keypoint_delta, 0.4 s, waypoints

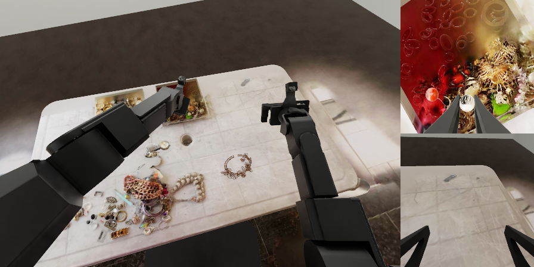R 289 500 405, 7 50 86, 99 -15 0, 99. L -82 609 469, 7 91 41, 96 5 -28, 17. Base. Camera 650, 1 87 50, 100 -1 0

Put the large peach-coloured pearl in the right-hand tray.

R500500500 L498500502493500501504500497 B500500500
